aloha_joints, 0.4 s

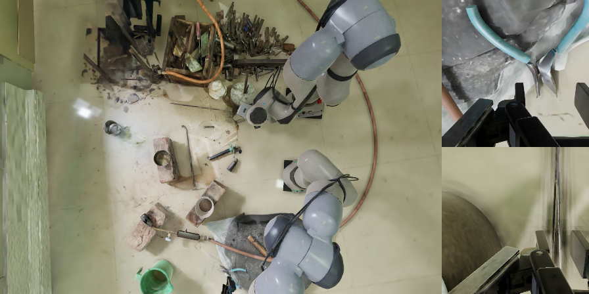R joints 22 0 3 -168 -29 154 33, 248 -109 20, -8 -27 -96, -37 90 -22, 25. L joints 46 40 17 -87 -18 110 91, 344 742 91, -5 -28 -96, 37 89 -28, 47. Camera 408 217 1141, 1 -12 -99, -100 -7 0
[0.801, 0.705, 0.290, -1.525, -0.318, 1.912, 1.589, 0.54, 0.390, -0.001, 0.060, -2.932, -0.509, 2.696, 0.571, 0.29]

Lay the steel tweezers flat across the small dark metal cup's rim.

[0.800, 0.705, 0.291, -1.525, -0.318, 1.912, 1.589, 0.54, 0.390, -0.013, 0.060, -2.938, -0.507, 2.692, 0.560, 0.00]
